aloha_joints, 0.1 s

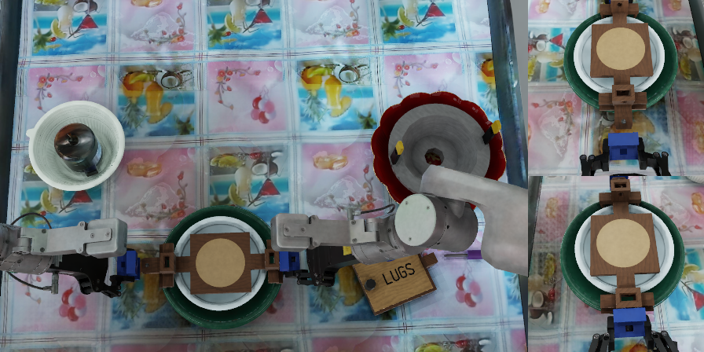R joints 91 47 -120 -112 59 19 22, 320 -30 77, 0 62 -79, 100 1 0, 32. L joints -42 79 62 -108 -31 13 -59, 319 217 79, 1 -61 -79, -100 -2 0, 32. Camera 130 21 1089, 30 -1 -95, -3 -100 0
[-0.742, 1.380, 1.086, -1.888, -0.545, 0.230, -1.033, 0.46, 1.584, 0.826, -2.098, -1.946, 1.028, 0.338, 0.376, 0.46]

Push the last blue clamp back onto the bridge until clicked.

[-0.747, 1.345, 1.086, -1.919, -0.538, 0.283, -1.013, 0.00, 1.583, 0.827, -2.098, -1.947, 1.029, 0.340, 0.375, 0.00]
